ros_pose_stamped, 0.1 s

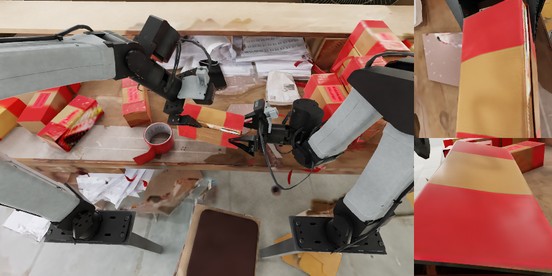R 259 -67 86, 20 97 -16, 97 -22 -12, 78. L 275 33 165, 13 -64 -76, -93 19 -31, 97. Camera -82 1 553, 56 3 -83, 3 -100 -1
right_pose: {position: {x: 0.2593, y: -0.0668, z: 0.0855}, orientation: {x: -0.618, y: -0.444, z: -0.478, w: 0.439}}
right_gripper: {position: 0.0782}
left_pose: {position: {x: 0.2752, y: 0.0331, z: 0.1650}, orientation: {x: 0.554, y: -0.756, z: 0.316, w: 0.148}}
left_gripper: {position: 0.0969}

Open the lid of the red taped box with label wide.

right_pose: {position: {x: 0.2439, y: -0.0751, z: 0.0642}, orientation: {x: -0.605, y: -0.493, z: -0.472, w: 0.411}}
right_gripper: {position: 0.0376}
left_pose: {position: {x: 0.2630, y: 0.0173, z: 0.1425}, orientation: {x: 0.589, y: -0.740, z: 0.253, w: 0.204}}
left_gripper: {position: 0.0979}
